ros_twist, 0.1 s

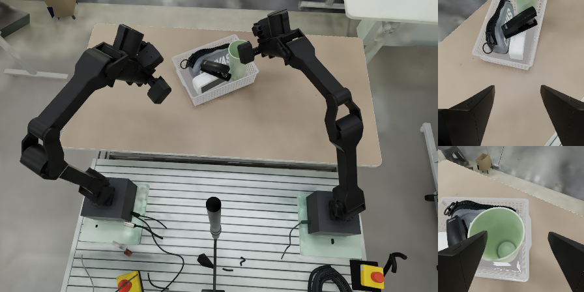R 529 -80 193, 62 46 -64, 55 -83 -8, 72. L 332 216 249, 46 -34 -82, -72 -69 -11, 54. Camera -164 1 965, 37 2 -93, 6 -100 1

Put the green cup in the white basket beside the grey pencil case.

right_twist: {linear: {x: -0.119, y: -0.076, z: 0.104}, angular: {x: 0.00, y: 0.00, z: 0.00}}
right_gripper: {position: 0.069}
left_twist: {linear: {x: 0.000, y: 0.000, z: 0.000}, angular: {x: 0.00, y: 0.00, z: 0.00}}
left_gripper: {position: 0.055}
